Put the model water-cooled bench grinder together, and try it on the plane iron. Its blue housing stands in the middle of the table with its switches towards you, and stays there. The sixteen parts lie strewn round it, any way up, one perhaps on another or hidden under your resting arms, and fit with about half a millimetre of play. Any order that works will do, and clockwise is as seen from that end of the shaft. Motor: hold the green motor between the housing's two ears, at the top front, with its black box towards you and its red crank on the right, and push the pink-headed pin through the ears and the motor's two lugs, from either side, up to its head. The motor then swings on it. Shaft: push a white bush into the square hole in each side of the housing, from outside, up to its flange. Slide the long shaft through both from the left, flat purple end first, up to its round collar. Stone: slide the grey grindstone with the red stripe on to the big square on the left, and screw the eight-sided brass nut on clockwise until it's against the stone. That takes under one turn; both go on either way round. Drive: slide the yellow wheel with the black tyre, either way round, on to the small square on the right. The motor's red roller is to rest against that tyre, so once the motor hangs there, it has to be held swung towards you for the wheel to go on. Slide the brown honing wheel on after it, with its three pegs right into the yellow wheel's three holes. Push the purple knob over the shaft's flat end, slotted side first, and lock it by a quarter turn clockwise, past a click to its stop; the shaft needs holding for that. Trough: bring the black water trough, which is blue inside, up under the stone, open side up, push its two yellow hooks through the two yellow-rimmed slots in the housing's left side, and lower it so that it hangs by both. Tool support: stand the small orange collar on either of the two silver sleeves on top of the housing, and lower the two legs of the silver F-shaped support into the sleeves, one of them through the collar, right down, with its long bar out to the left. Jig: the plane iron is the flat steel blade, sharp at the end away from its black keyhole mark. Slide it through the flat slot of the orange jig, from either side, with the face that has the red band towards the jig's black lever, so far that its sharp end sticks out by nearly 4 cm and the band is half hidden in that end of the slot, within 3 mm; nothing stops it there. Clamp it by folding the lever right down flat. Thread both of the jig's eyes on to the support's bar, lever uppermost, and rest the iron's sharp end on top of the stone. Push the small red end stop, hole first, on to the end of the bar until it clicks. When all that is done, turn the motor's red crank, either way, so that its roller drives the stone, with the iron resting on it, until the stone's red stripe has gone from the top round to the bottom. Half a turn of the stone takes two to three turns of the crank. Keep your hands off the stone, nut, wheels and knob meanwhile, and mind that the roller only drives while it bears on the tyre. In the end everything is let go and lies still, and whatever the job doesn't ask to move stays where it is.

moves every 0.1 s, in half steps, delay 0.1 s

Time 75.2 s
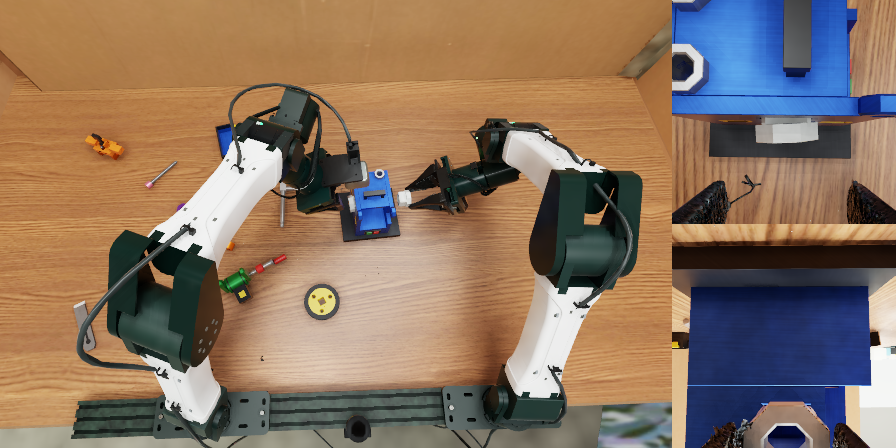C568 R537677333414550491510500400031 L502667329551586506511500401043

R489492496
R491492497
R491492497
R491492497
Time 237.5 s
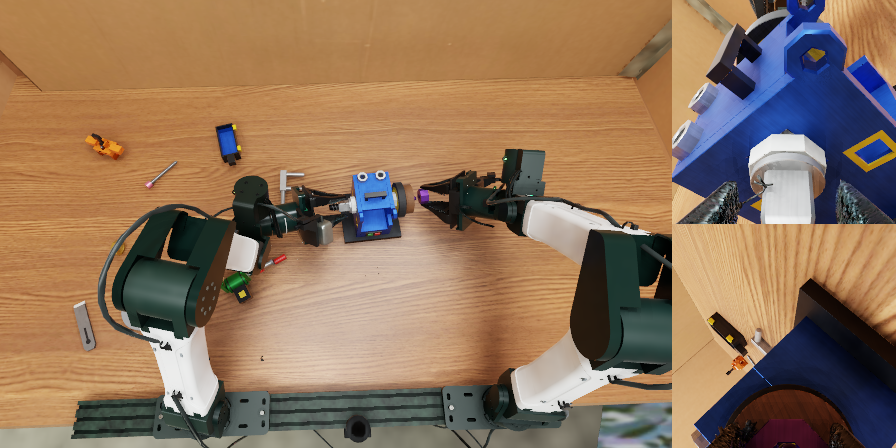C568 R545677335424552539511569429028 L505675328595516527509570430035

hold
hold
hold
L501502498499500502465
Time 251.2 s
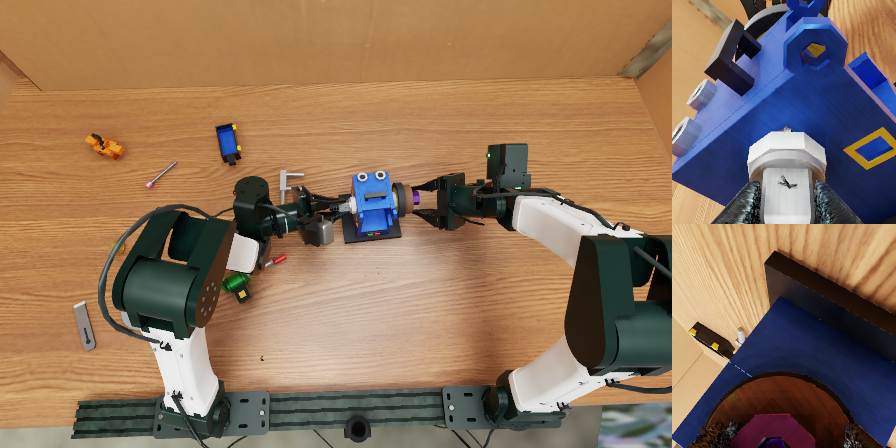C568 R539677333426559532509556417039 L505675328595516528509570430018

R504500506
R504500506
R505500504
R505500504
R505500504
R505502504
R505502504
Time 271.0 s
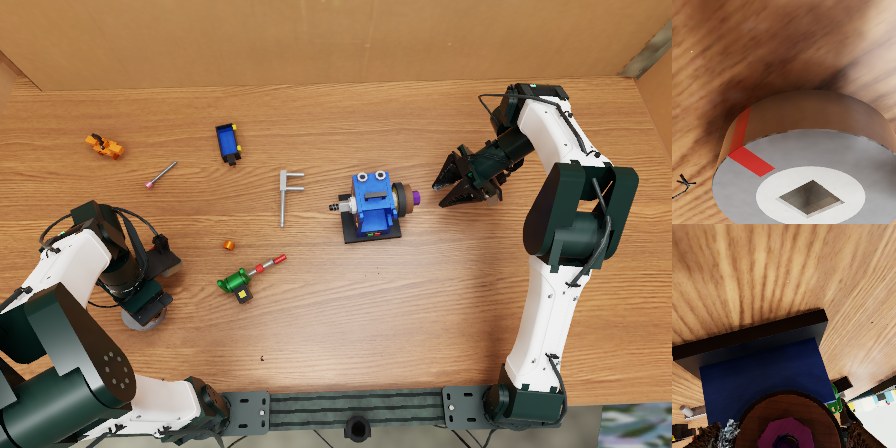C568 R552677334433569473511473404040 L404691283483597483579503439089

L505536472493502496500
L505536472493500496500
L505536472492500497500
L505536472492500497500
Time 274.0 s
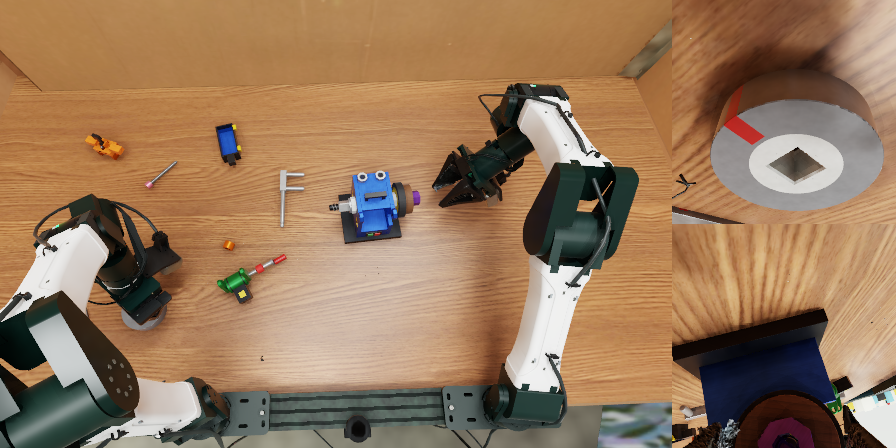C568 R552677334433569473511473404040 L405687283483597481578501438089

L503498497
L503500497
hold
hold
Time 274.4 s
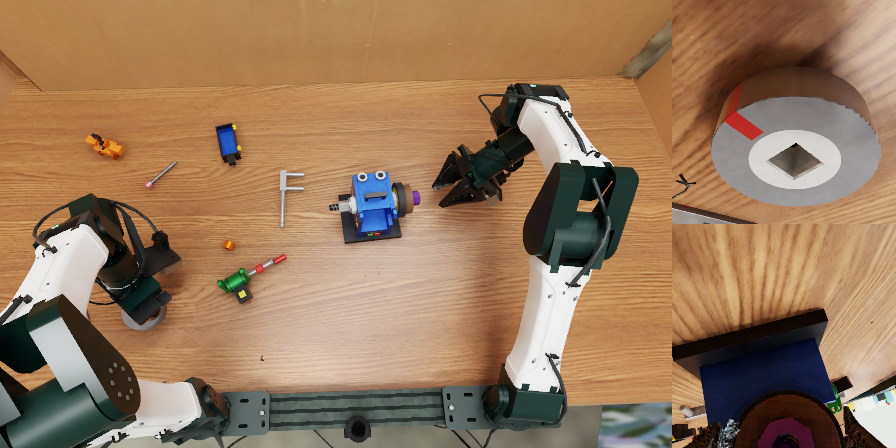C568 R552677334433569473511473404040 L405686283483597481578502437089

hold
L500510494
L498518489499502497500
L498524487
L498528489
L495530490
L494532487
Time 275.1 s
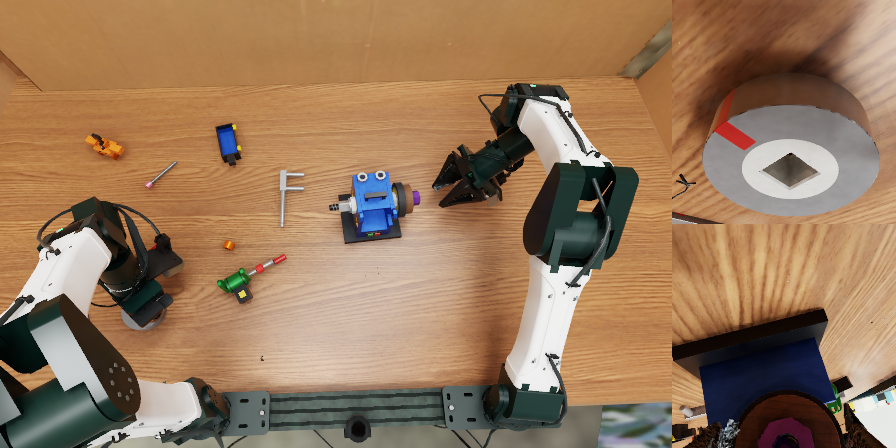C568 R552677334433569473511473404040 L406688282483597481577502436089

L494534485495498496500
L497536484493498496500
L499534485493498496500
L500534483493500496500
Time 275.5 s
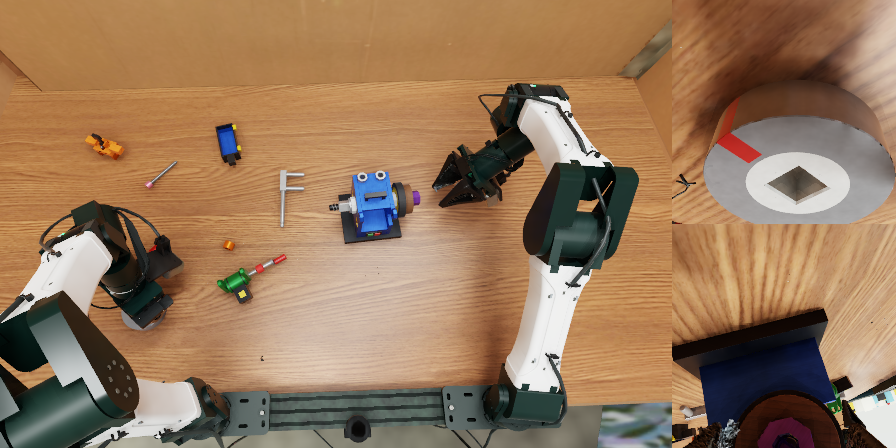C568 R552677334433569473511473404040 L405690282482597483577503437089

L498534482495500496500
L498536482493500496500
L498538480493498496500
L498532482493498496500
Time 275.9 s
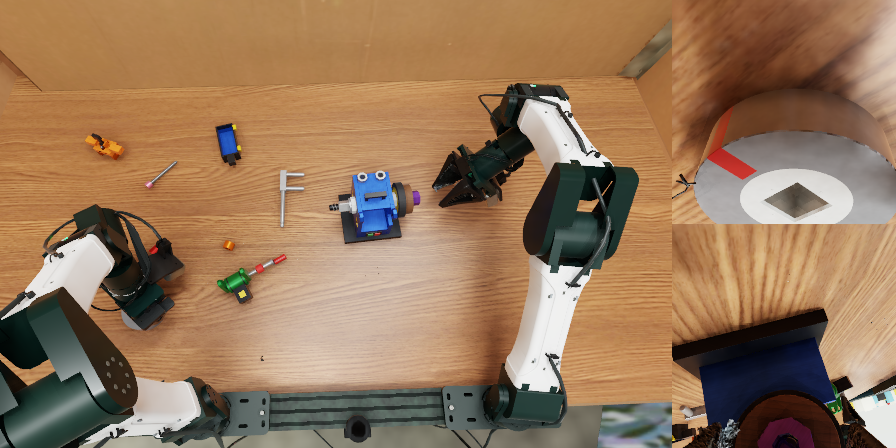C568 R552677334433569473511473404040 L404693282482597483577503436089

L500526483493498496500
L499522485493500496500
L500520487495500496500
L500520487495500496500
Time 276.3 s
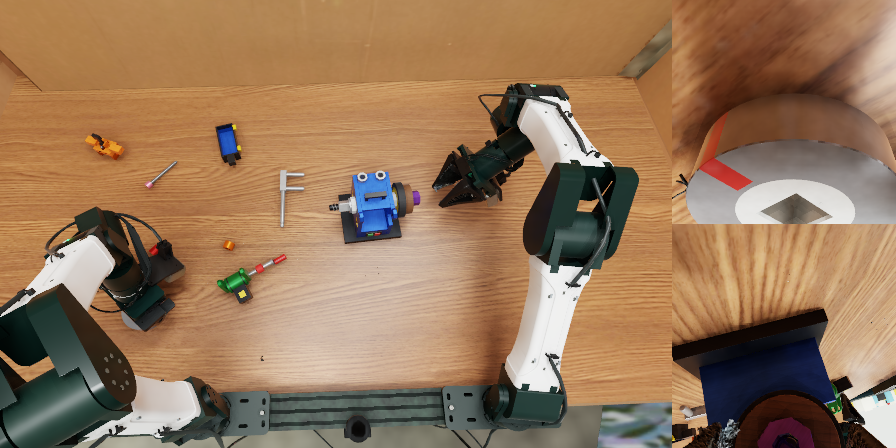C568 R552677334433569473511473404040 L404694282482597483577503437089

L500520487495498496500
L502516488495500496500
L500510494
L501504498
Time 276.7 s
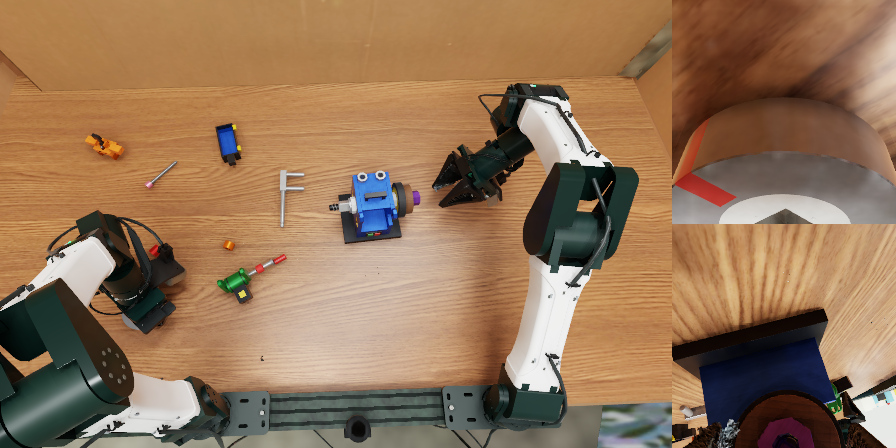C568 R552677334433569473511473404040 L404696280484597480577500437089

hold
hold
hold
L500500500500500500460
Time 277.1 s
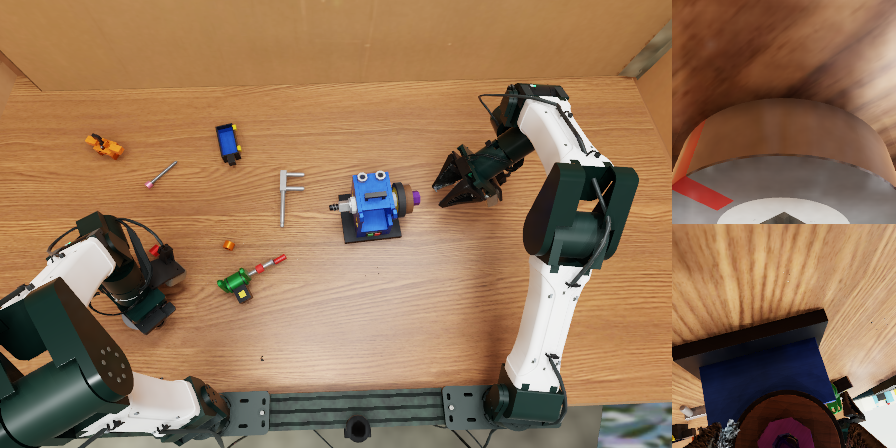C568 R552677334433569473511473404040 L404696280484597480577500436089

L500500500500500500460
L500500500500500500460
L500500500500500500460
L500500500500500500460
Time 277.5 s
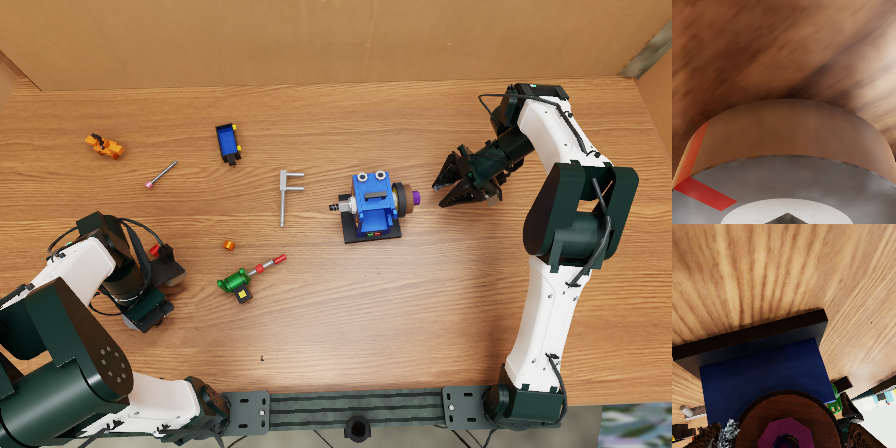C568 R552677334433569473511473404040 L404696280484597480577500436080

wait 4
L500494500
L500488500
L504474508503500499490
L509458518505502498490
L520446541515504493490
L523436569529506489490
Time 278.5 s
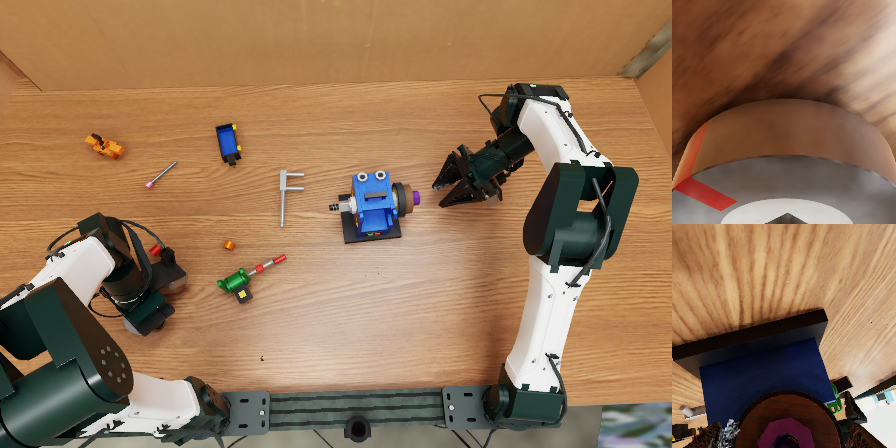C568 R552677334433569473511473404040 L406695278487596477577495436080

L537436589537508483490
L551440592539510478490
L550450581535510478490
L556448578534510476490
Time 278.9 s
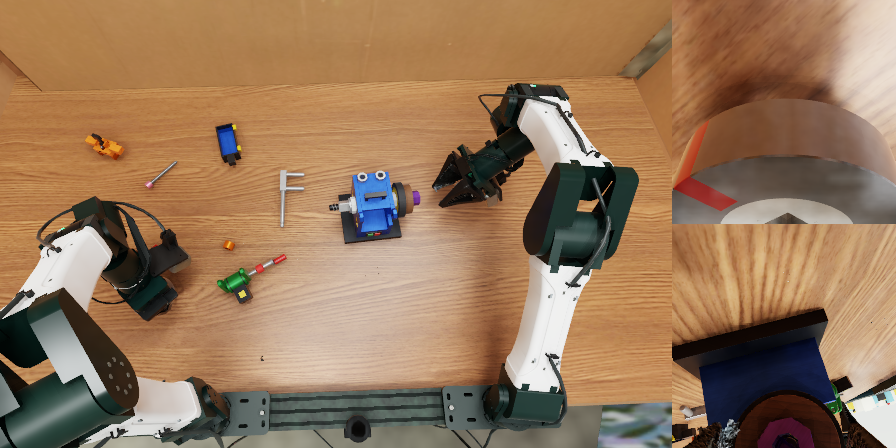C568 R552677334433569473511473404040 L411689287495599489575497433080

L562442578534510474490
L559440575534510476490
L563434575536510474490
L568430574535510472490
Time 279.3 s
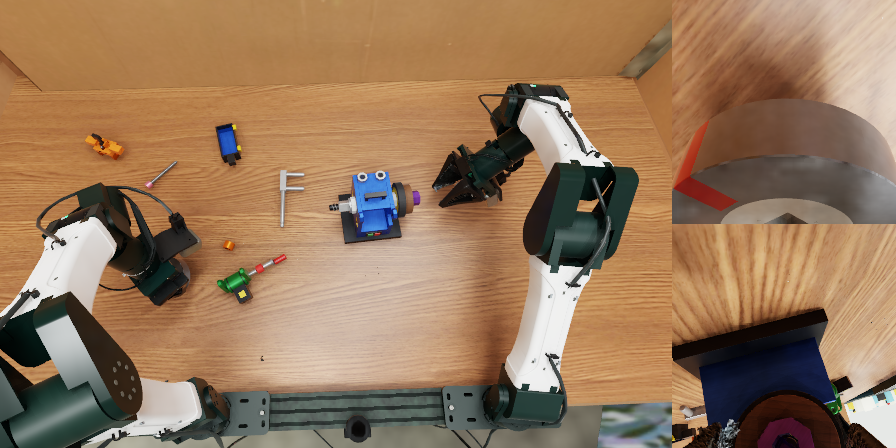C568 R552677334433569473511473404040 L419686295507600500571495430080

L565430569534510474490
L570428568535512472490
L574426568534512469490
L569426564531512471490
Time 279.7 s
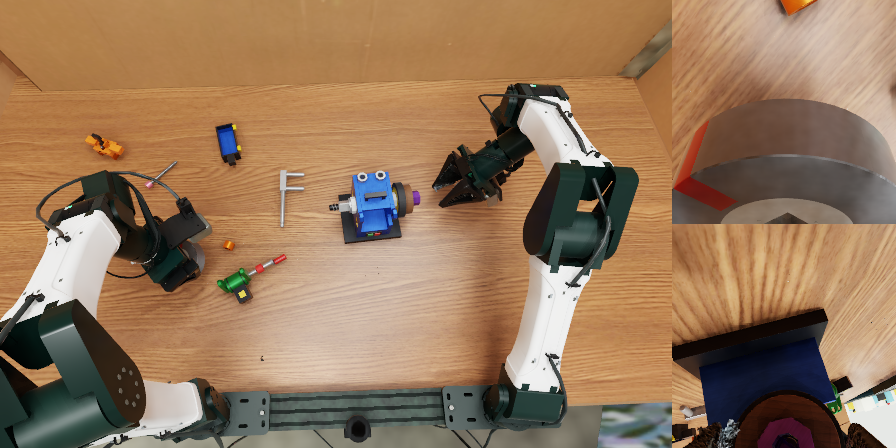C568 R552677334433569473511473404040 L428681303520598510566495425080

L575434566533512467490
L580442568533514465490
L572450561530512468490
L575460566531514466490
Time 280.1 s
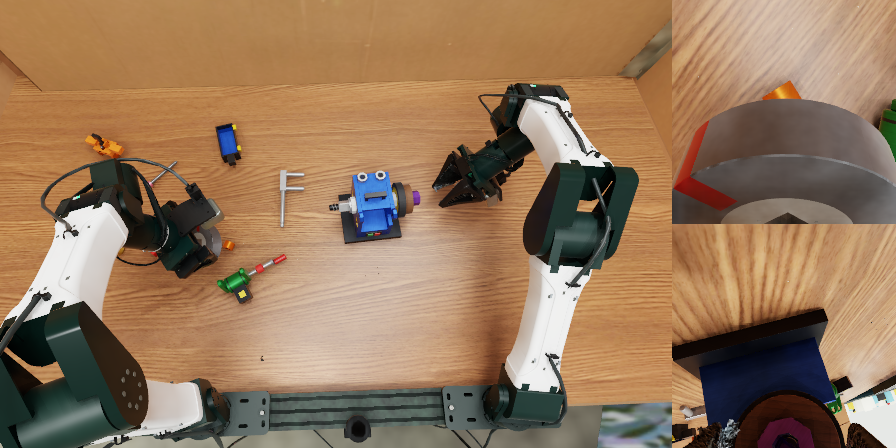C568 R552677334433569473511473404040 L437676310534592519560494421080

L580472570528514463490
L573478557522514465490
L580482551519516462490
L586480553523518459490
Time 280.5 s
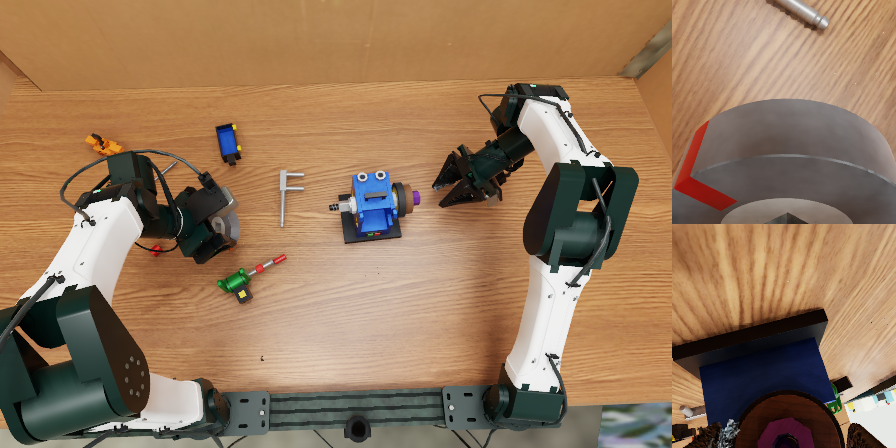C568 R552677334433569473511473404040 L445676317545585526555496417080

L577482541519516464490
L584482531516518459490
L593482530517522455490
L579486517511518462490
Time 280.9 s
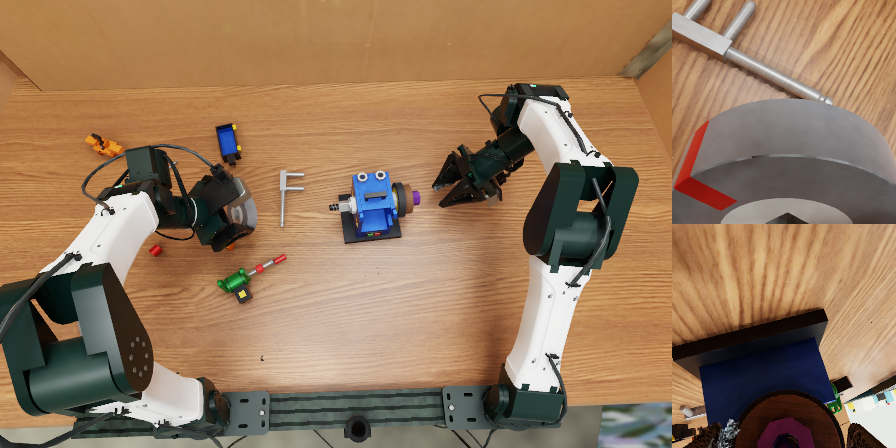C568 R552677334433569473511473404040 L455677326560574531547499412080

L584486508508520458490
L588482509513522456490
L601482507515528450490
L606484494510532446490
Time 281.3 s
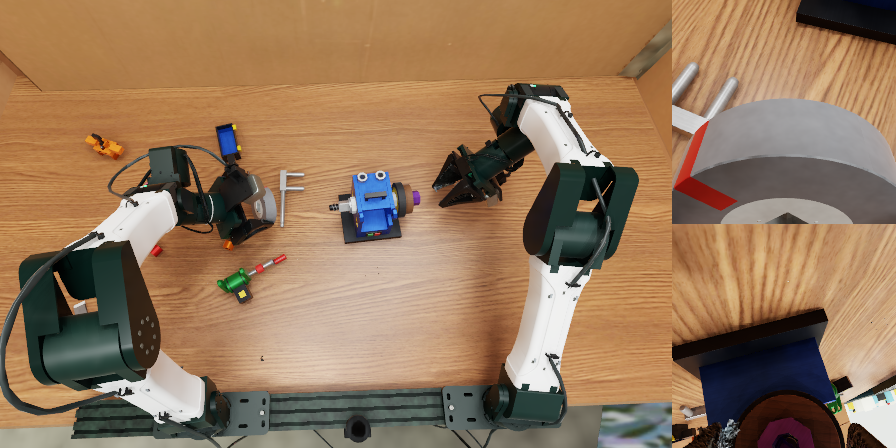C568 R552677334433569473511473404040 L466679330573561530538500407080

L603478485508534446490
L594474479508532446490
L570470480506524458490
L560470478502522465490
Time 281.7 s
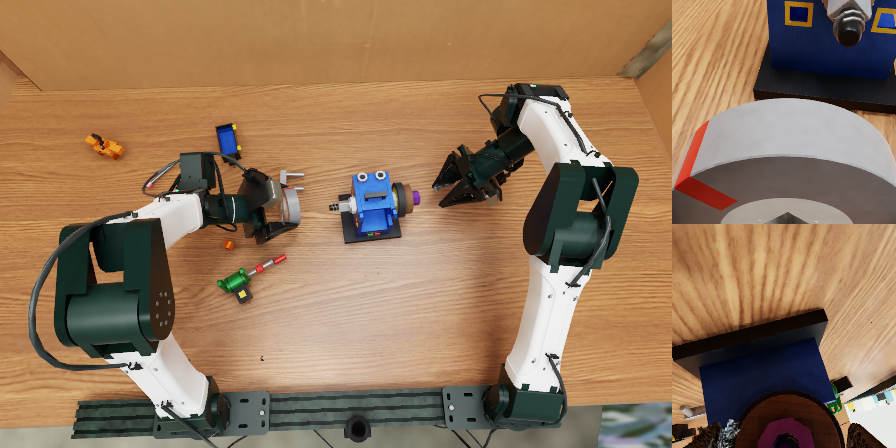C568 R552677334433569473511473404040 L479680330588543522524501403080

L555470481500518468490
L555476483502518471490
L545478480496514475490
L538480481492512480490
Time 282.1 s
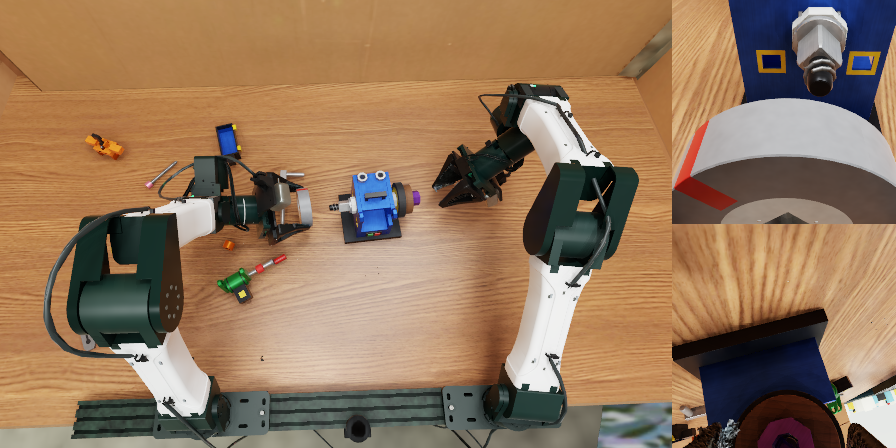C568 R552677334433569473511473404040 L485679329593533518518504402080

L535480485493510485490
L534480486494510485490
L534482486494510487490
L530484487494510487490
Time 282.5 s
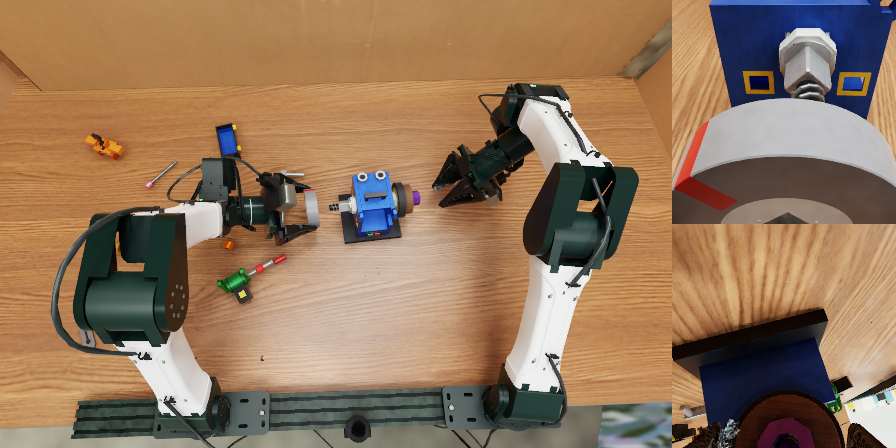C568 R552677334433569473511473404040 L489678328594529516516503401080

L529484489494508487490
L527484488495508490490
L524486485492508491490
L519486488494508492490
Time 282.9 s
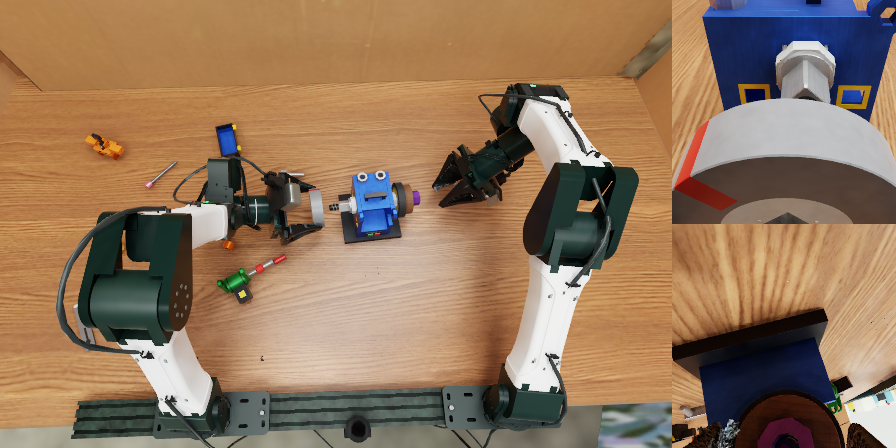C568 R552677334433569473511473404040 L492678328595528515515502401080

L515486488496506492490
L514486490497506490490
L514486490496506492490
L514486490496508492490
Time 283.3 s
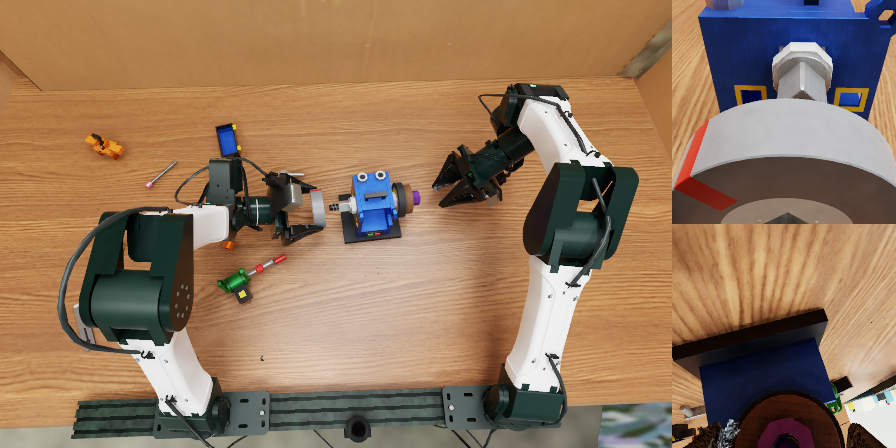C568 R552677334433569473511473404040 L492678328595527515515501401080

L511486491498508493490
L508488496500506494490
L504488501
L502492505
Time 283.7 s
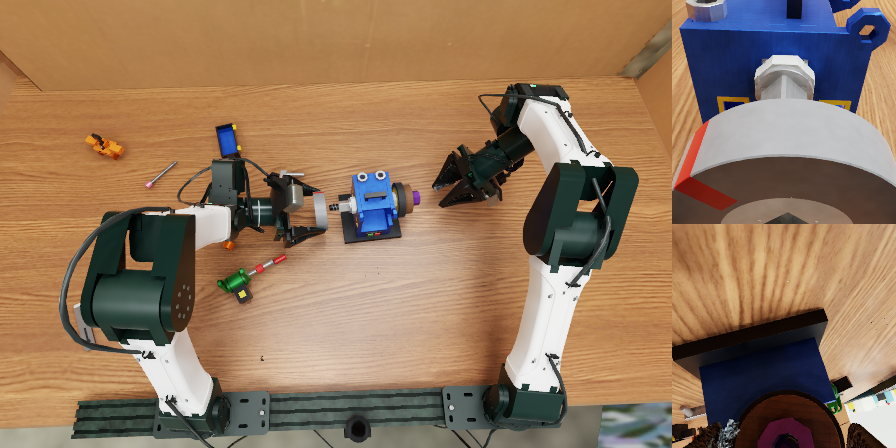C568 R552677334433569473511473404040 L494677326596525512513498401080

L502494507
L502496507
L501498504
hold
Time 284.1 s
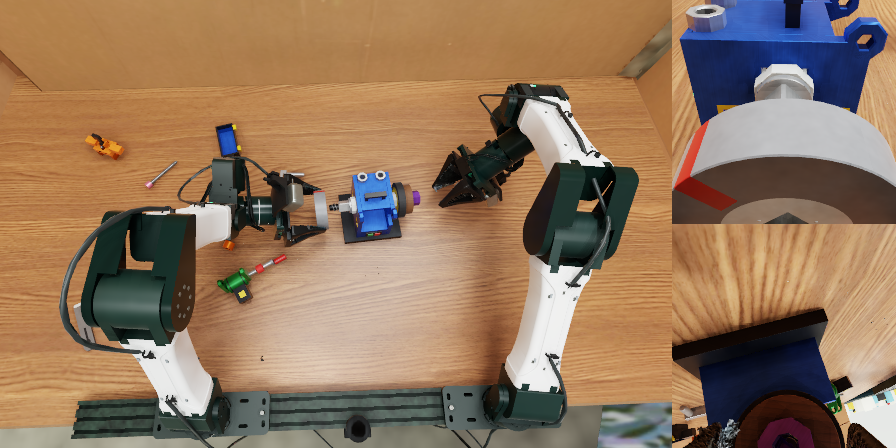C568 R552677334433569473511473404040 L494676326596524511512499401080

hold
L496498505501498503490
L491498508501496503490
L492498506
L492500504
L494500504
L494500504
L495500502
L495500502
L495500502
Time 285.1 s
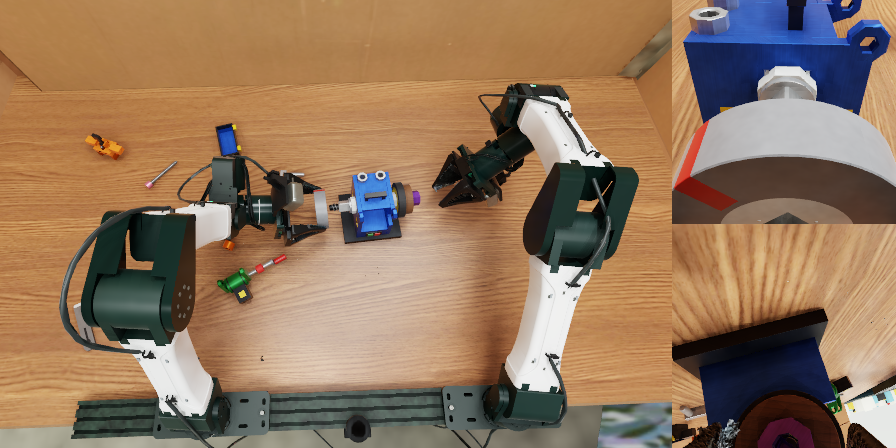C568 R552677334433569473511473404040 L494676327596524511512499401080

L496498501
L496498501
L497496501
L497496501
